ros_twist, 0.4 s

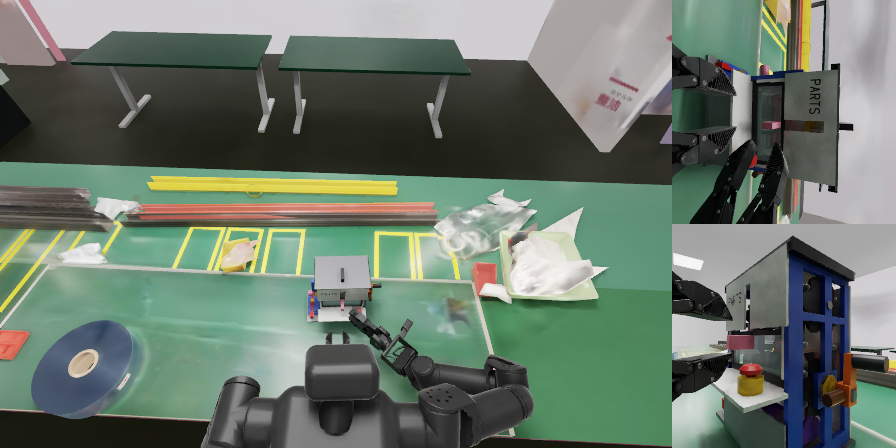R 404 -49 176, 65 76 0, 0 0 -100, 40. L 336 6 159, 97 7 -24, 8 -100 2, 40. Camera -105 0 1324, 64 2 -77, 4 -100 1

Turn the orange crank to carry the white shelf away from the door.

right_twist: {linear: {x: -0.007, y: -0.006, z: 0.057}, angular: {x: 0.00, y: 0.00, z: 0.00}}
right_gripper: {position: 0.041}
left_twist: {linear: {x: 0.000, y: 0.000, z: 0.000}, angular: {x: 0.00, y: 0.00, z: 0.00}}
left_gripper: {position: 0.040}
